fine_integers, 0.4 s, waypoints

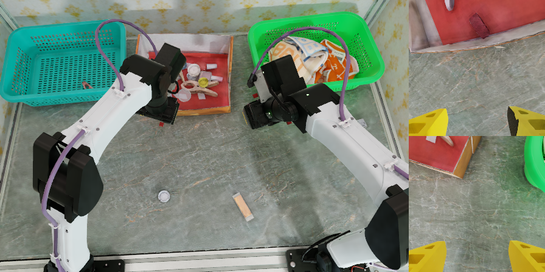R 365 -163 151, 43 16 -89, 36 -93 0, 52. L 393 109 113, 17 10 -98, -30 -94 -15, 49. Camera 1 -2 858, 39 -1 -92, -6 -100 -1
36537,-16341,15094,-29272,-5381,-7048,5189,39339,10885,11297,-29669,4755,-2369,4915

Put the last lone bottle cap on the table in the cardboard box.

36543,-16339,15103,-29267,-5381,-7063,5292,22799,10830,11874,-29014,11507,-245,5336
